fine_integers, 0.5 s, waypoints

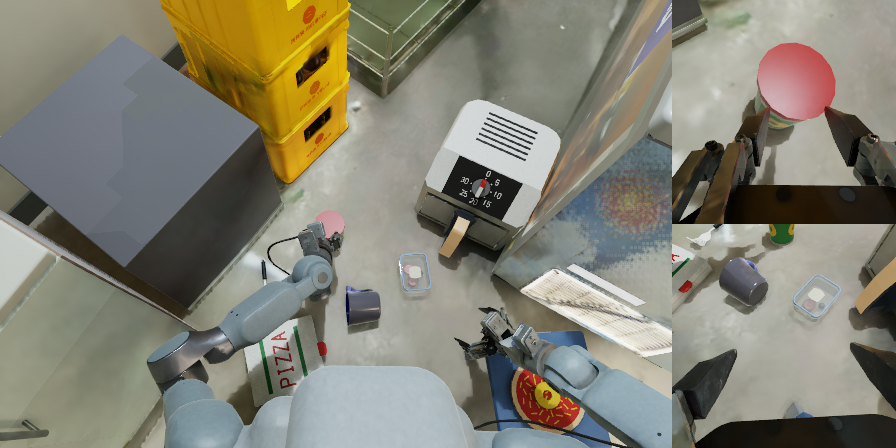R 284 -289 256, 44 46 -77, 75 -66 3, 101. L 557 76 148, 63 -9 -77, 21 -94 27, 51. Camera 74 31 1449, 37 2 -93, 2 -100 -1
28370,-28851,25635,-24891,-11344,-9231,10078,55663,7571,14771,27530,4277,9611,5064

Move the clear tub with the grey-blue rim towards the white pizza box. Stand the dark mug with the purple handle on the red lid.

35953,-20537,19737,-25813,-6251,-10813,10137,48615,8728,14684,21840,8378,8628,3487
